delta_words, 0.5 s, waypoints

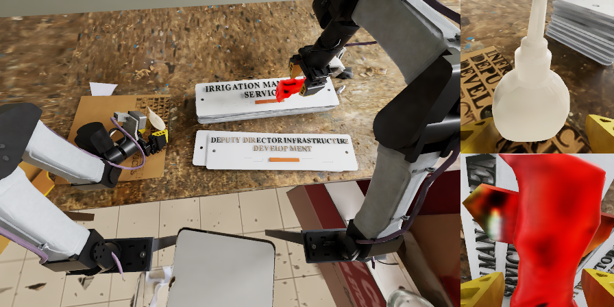R 206 429 393, -18 98 3, 33 9 -94, 55. L -239 536 303, 56 33 76, 82 -8 -57, 66. Camera 557, 1 93 37, 100 -1 0

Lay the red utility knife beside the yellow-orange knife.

R right 129 up 9 near 64 tipnear 1 ccw 37 tipright 1 close 6 L left 2 up 11 away 7 tipaway 2 ccw 1 open 1
